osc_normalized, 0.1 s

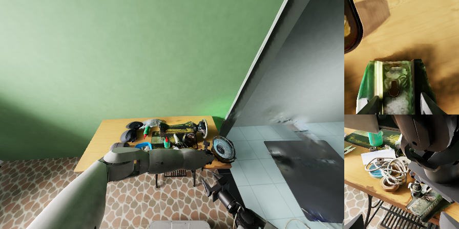R 340 -134 129, 83 44 -34, 47 -88 0, 67. L 504 -154 14, 40 -14 -90, -33 -94 -1, 38. Base. Camera 156 61 788, 71 0 -70, 0 -100 0

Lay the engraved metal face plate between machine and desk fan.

[0.000, 0.000, 0.000, 0.000, 0.000, 0.000, -0.52, -0.024, 0.006, 0.000, 0.007, 0.020, 0.002, 0.14, 0.000, 0.000, 0.000]
